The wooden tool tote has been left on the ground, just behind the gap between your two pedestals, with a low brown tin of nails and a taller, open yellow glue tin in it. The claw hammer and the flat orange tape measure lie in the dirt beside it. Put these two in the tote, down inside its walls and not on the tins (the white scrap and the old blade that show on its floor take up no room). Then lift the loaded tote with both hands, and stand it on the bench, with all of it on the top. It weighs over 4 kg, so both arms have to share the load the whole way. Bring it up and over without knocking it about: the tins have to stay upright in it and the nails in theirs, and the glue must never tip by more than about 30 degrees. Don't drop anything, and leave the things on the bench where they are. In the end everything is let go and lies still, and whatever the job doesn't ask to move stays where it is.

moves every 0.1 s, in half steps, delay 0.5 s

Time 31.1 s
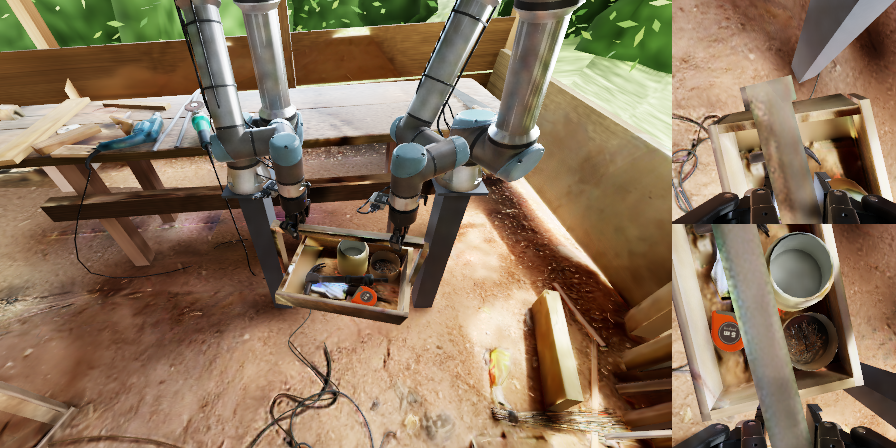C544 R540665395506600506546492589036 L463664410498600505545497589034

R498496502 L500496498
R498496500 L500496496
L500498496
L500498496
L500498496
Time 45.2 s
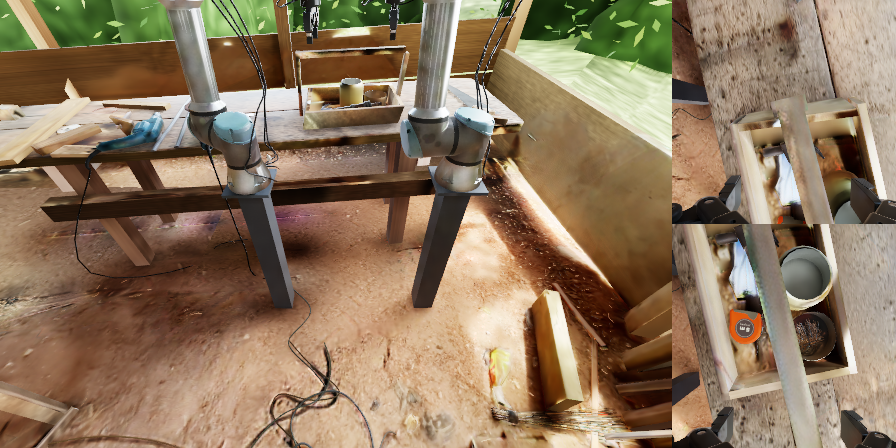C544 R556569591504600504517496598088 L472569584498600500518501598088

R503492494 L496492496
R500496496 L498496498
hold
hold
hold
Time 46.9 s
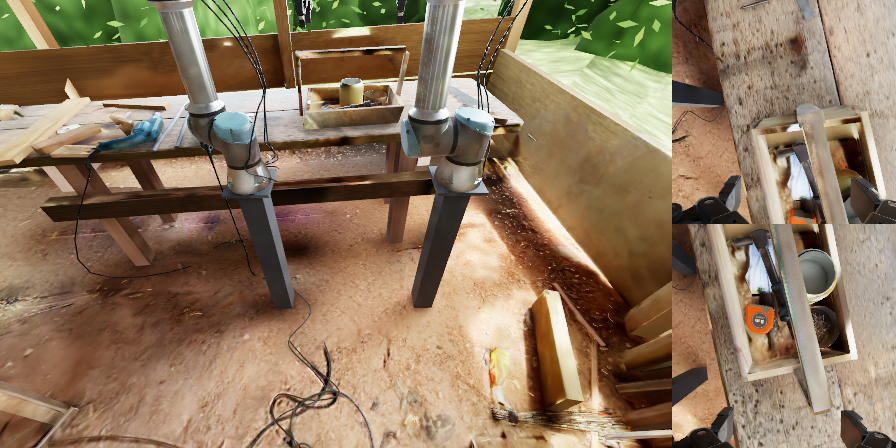C544 R559559585504600504517496598088 L468558579498600500518501598088

done
